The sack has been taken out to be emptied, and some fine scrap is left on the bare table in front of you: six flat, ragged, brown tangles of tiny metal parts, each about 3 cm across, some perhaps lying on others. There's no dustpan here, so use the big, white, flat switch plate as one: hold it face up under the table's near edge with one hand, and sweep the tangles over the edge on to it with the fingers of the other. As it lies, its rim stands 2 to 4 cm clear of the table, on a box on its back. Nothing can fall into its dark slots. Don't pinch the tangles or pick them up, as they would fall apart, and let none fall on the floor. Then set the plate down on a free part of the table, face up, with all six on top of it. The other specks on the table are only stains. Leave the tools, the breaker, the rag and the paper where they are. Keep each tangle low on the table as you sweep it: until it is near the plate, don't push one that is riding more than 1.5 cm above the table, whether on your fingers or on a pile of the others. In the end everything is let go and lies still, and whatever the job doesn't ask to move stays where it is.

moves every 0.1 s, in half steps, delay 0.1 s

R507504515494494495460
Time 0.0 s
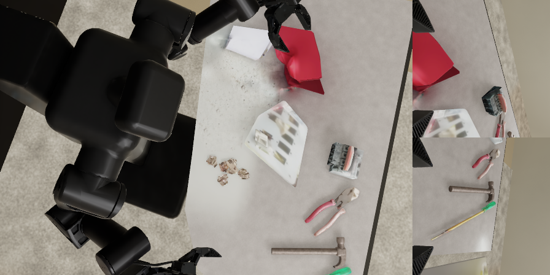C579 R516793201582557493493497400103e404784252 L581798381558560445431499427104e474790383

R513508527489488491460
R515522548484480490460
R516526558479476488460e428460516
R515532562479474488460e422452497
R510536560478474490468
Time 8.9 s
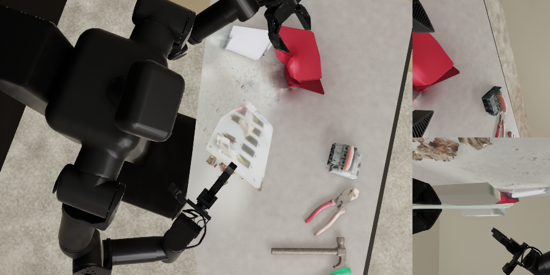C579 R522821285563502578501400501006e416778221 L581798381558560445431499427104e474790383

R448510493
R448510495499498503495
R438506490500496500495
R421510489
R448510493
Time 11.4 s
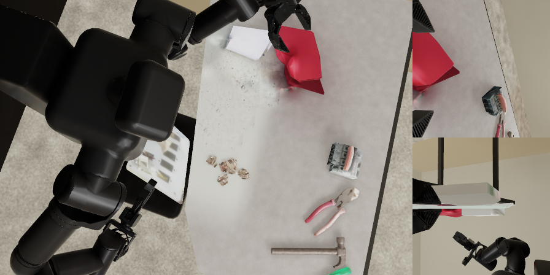C579 R457836274554501584500400502006e391756214 L581798381558560445431499427104e474790383

R499556504
R503554503
R499566503
R499556504
R521540502
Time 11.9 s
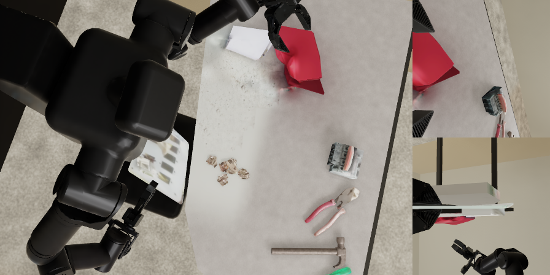C579 R456850274554501584501400501006e397768220 L581798381558560445431499427104e474790383

R533538498
R544522499
R544506499e532510490
R537500499e525504486
R516502499
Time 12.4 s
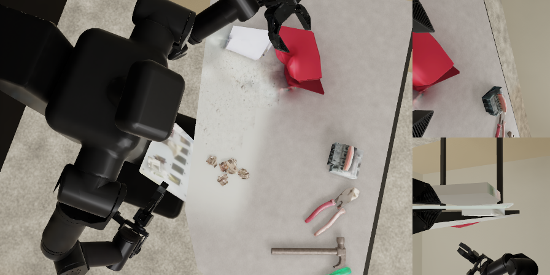C579 R467855273554501584500400501006e405774222 L581798381558560445431499427104e474790383

R513502500
R513502500
R515500500
R513500502
R511500503
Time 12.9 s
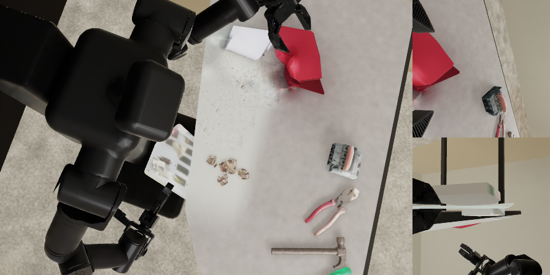C579 R470855272554502584500400502006e407774220 L581798381558560445431499427104e474790383

R511500503
R511502503
R511502503
R505502503
R499502503
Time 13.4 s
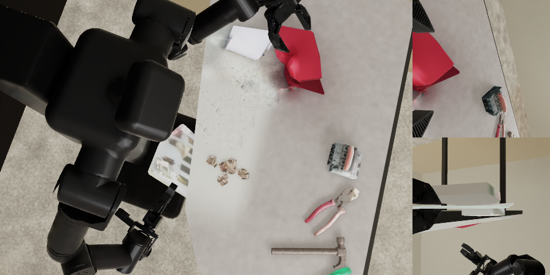C579 R474855271554501584500400501006e409775220 L581798381558560445431499427104e474790383

R497502503
R497504503
R495504504
R497502503
R497502503
R497500503
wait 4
L502500499e500500500
L508502498504502499500e504500499
L519506492509506495500e508500498
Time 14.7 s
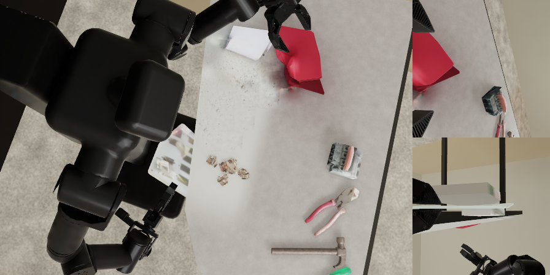C579 R473855272554502584501400502006e409775220 L582798381557561445431499427104e475790382

L529508487514508491500e510500499
L536510480517510488500e514500498
L540510475519514488500e518500497
L548510466522518485500e524500497
L555506460526520482500e526500496
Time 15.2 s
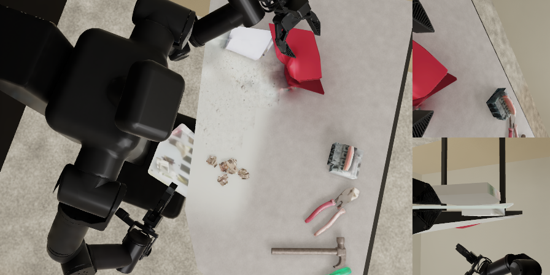C579 R473855272554502584501400502006e409775220 L590801377558563449426516435104e478790382

L557506449527524479500e528498496
L560504435528526477500e530498495
L560502423527528473500e530498495
L556498409527534471500e532498494
L548498399528536470500e534496494
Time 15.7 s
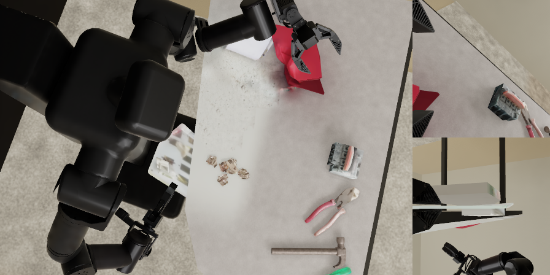C579 R473855272554502584501400502006e409775220 L606802360561562451421550464104e485789380

L542496384527540466500e534496494
L527498370525544465500e532494494
L512502364523546466500e534494494
L495504357521548466500e534494494
L479508352518552469500e534492494
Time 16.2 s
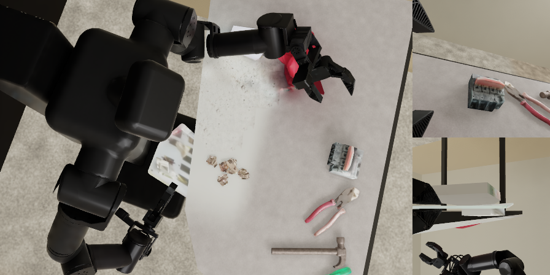C579 R473855272554502584501400502006e409775220 L612801331560555442434575503104e492788379

L459514354516554470500e534492494
L442520359514556471500e532492494
L422528369511558476500e530492495
L407534384509556481500e530490495
L398538400507556483500e525492494
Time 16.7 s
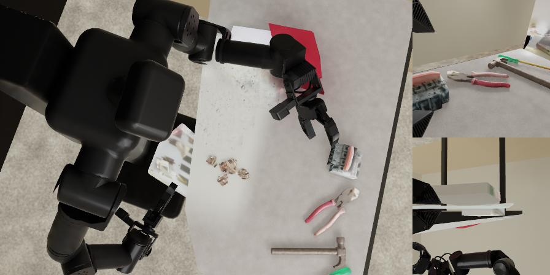C579 R473855272554502584501400502006e409775220 L594807292536550421470586541104e500786377

L388542415506556486500e525492494
L387544434505552488500e524492497
L387544453506548492500e520492498
L390544469505546496500e518492498
L398538483504542499500e518492497
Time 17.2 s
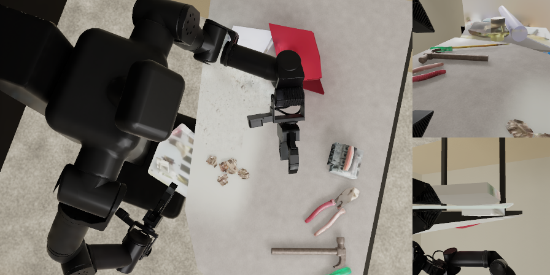C579 R473855272554502584501400502006e409775220 L567817276505551414498586551104e505785376

L410534494504536499500e514494498
L425528500504530501500e512494498
L440524504503524501500e510496499
L458516505503516501500e506496500
L476510505503508501500e503498501
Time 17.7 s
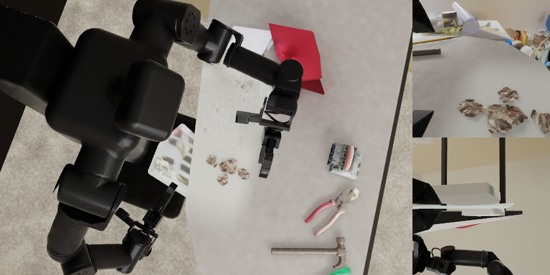C579 R473855272554502584501400502006e409775220 L546824275480553417513585551104e508783375

L490504503e503498501
hold
hold
hold
hold
L500504500500502500460
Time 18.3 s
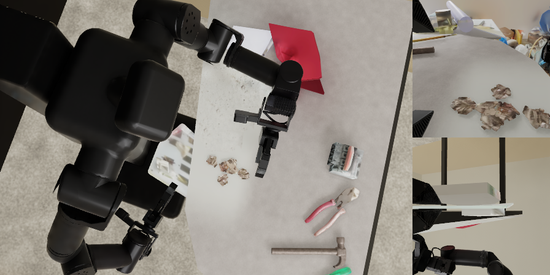C579 R473855272554502584501400502006e409775220 L545825275479553418513585551104e508783376

L498508501500502500460
L498508501499500498460
L498508501499500498460e510490526
L498504501500500500460e516486531
L498510507504502499460
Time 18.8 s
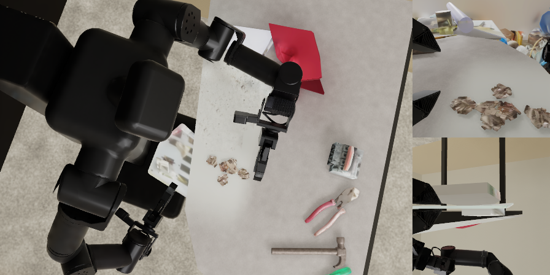C579 R473855272554502584501400502006e409775220 L545827275479553418514585551044e509782378

L501508502502500499460
L501508497500500500469
L499510498500500500482e510492512
L497506499e510490514
L499508504
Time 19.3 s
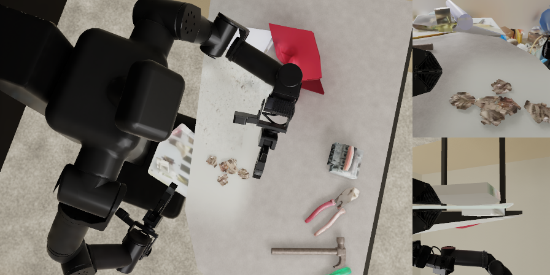C579 R473855272554502584501400502006e409775220 L545829275479554418514584552000e511781380

L501506502
L500508500
L500508500
L500508500
L499508498e509492508
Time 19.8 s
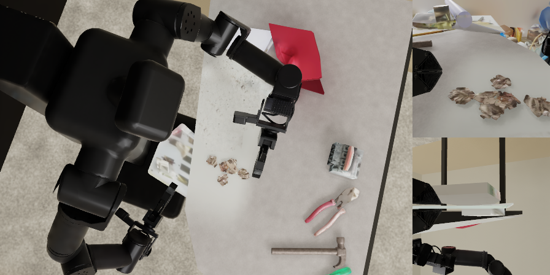C579 R473855272554502584501400502006e409775220 L545831276479554418514584552000e512780381

L499506498e509492508
L501508502
L502506499
L500508500
L499508498
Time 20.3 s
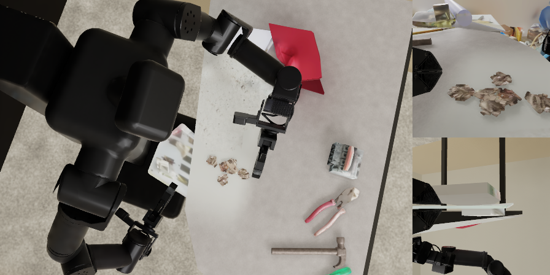C579 R473855272554502584501400502006e409775220 L545832276479554418514584552000e513779382

L499508498
L499508498
L499508496
L499508496
L499504496
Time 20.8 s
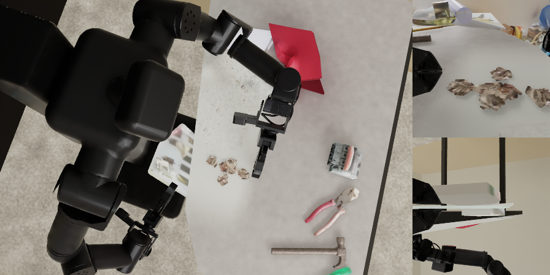C579 R473855272554502584501400502006e409775220 L545835276479554418514584552000e513779382

L499506496
L499506496
L499508496e507494502
L501508496e507494502
L501506502
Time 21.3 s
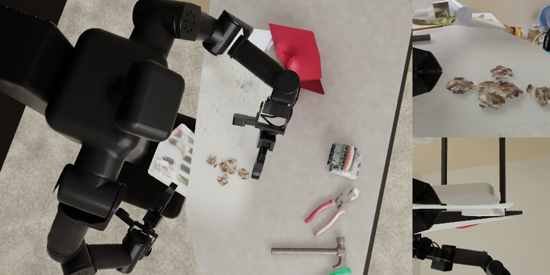C579 R473855272554502584501400502006e409775220 L545836275479553418514585551000e513779381

L501506502
L500508500
L500510500
L500506500
L501506497
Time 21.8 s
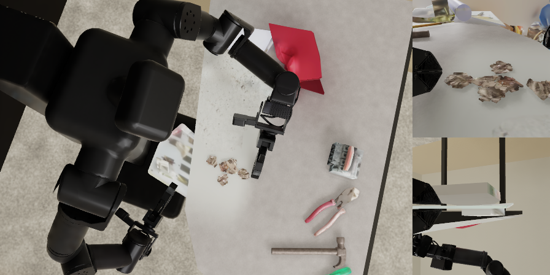C579 R473855272554502584501400502006e409775220 L545838276479554418514584552000e514779381

L501508497
L499506496
L499504496
L499506496
L499508496
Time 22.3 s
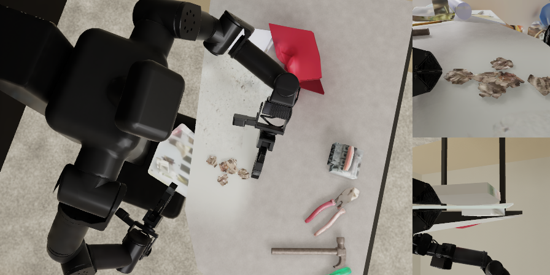C579 R473855272554502584501400502006e409775220 L545840276479554418514584552000e514779381

L499506496
L499506496
L499508496
L499510496
L497512499
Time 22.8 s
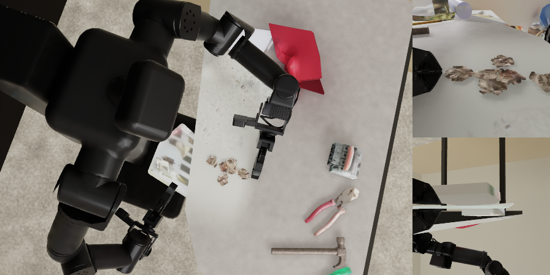C579 R473855272554502584501400502006e409775220 L545841275479553418514585551000e514778380

L500500500
L500500500500500500500
hold
hold
L496504501
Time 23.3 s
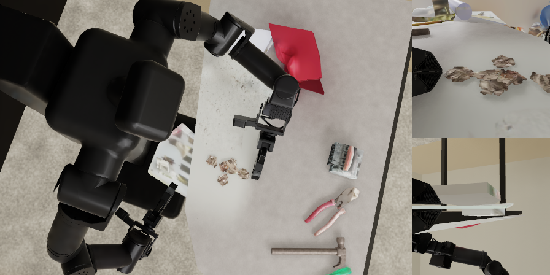C579 R473855272554502584501400502006e409775220 L545841275479552418514585551000e514779380

L492508502
L480508504
L471506509
L466506513
L466508513
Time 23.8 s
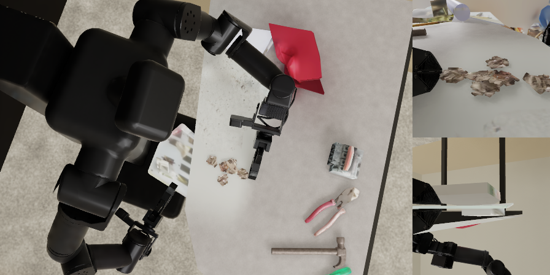C579 R473855272554502584501400502006e409775220 L542841275479552417514585550000e512780382

L466508513
L466508513
L467508514
L470508511
L470508511
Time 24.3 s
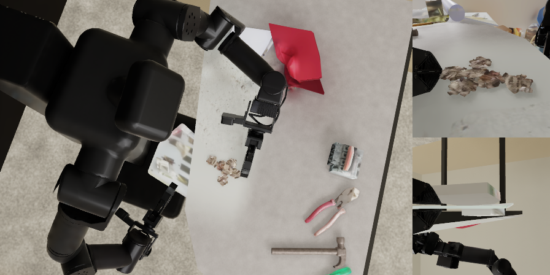C579 R473855272554502584501400502006e409775220 L534841277479552417514586550000e506781387

L468508512
L467508514
L465508515
L465508515
L464508513
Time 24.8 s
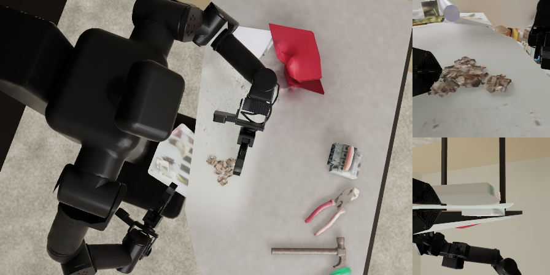C579 R473855272554502584501400502006e409775220 L527841279479552417514586550000e501782391

L466508513
L470508511
L471508513
L469508514
L466508513
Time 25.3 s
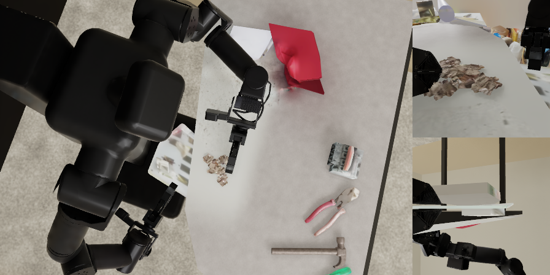C579 R473855272554502584501400502006e409775220 L521841281479552417514586550000e495782395

L466508513
L467508514
L467508514
L467508514
L470508511
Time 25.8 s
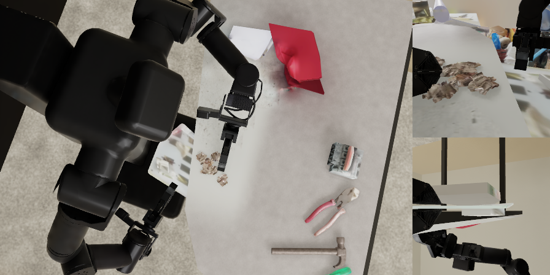C579 R473855272554502584501400502006e409775220 L514841283479552417514586550000e490782399

L470508511
L469508514
L467508514
L467508514
L466508513
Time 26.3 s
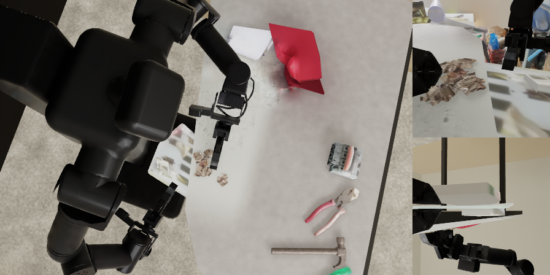C579 R473855272554502584501400502006e409775220 L508841284479552417514586550000e486781402

L467508514
L467508514
L471508513
L471508513
L469508514
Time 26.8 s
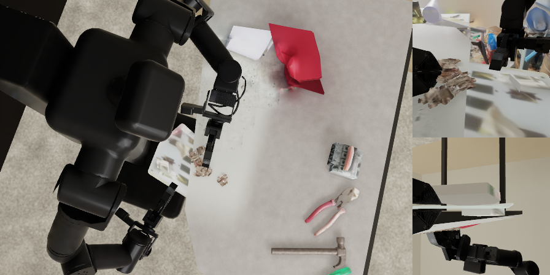C579 R473855272554502584501400502006e409775220 L501841286479552417514586550000e481780405

L465508515
L464508513
L467508514
L467508514
L465508515
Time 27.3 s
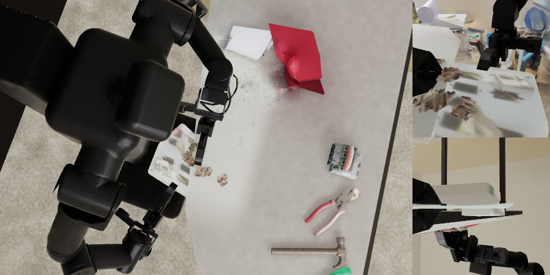C579 R473855272554502584501400502006e409775220 L493841288479552417514586550000e476778408

L469508514
L474498512
L478488511
L489448505
L498410501
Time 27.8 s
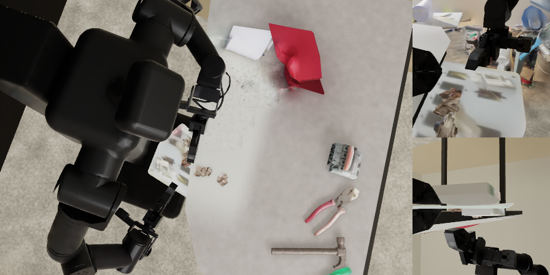C579 R473855272554502584501400502006e409775220 L488839290479553418514585551000e473776411

L503438501
L501480502
hold
hold
hold
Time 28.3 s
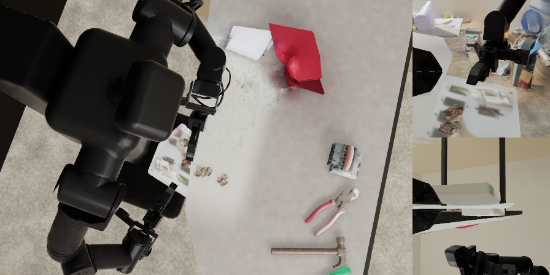C579 R473855272554502584501400502006e409775220 L487830290479553418514585551000e474775412

L511504496e506506494
L536518487e522520476
L568530470502500499500e544536453
L598528451e568546429
L618516434499502498500e588546414
L624502426497504499500e601536402
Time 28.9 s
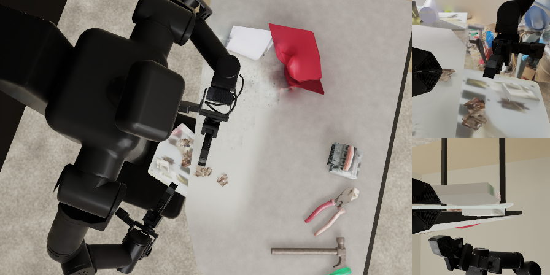C579 R473855272554502584501400502006e409775220 L503837284477554419513584553000e484780402

L622484420497506499500e605522400
L606470423497508497500e601508406
L584464434497508497500e583496424
L551472457497504497500e552494452
L523484478e523496478
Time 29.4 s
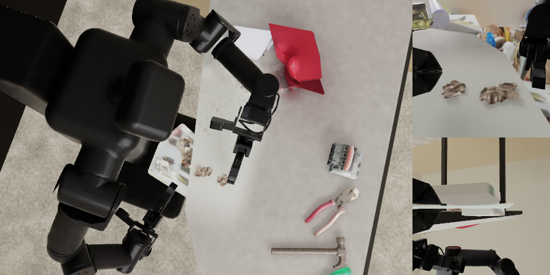C579 R473855272554502584501400502006e409775220 L524833270473554420516584551000e503784385

L502496493
hold
hold
L497498497
L497498497
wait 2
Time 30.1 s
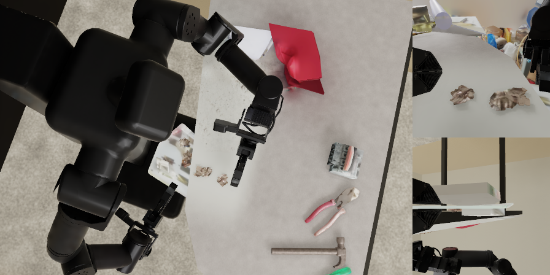C579 R473855272554502584501400502006e409775220 L526832268474553420517585551000e505783382

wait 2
L500512500
L500524500
L500530500501502502500
L499530498
L501530497
L499520498
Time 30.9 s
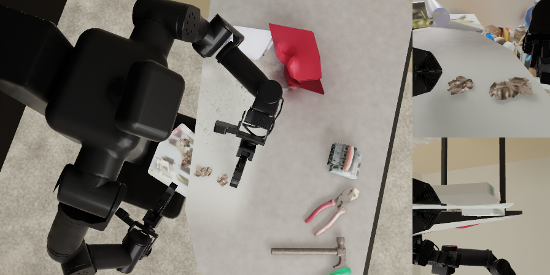C579 R473855272554502584501400502006e409775220 L526838268472553420517585550000e506783381

L500516500
L500516500
L496514501
L494510502
L485508507
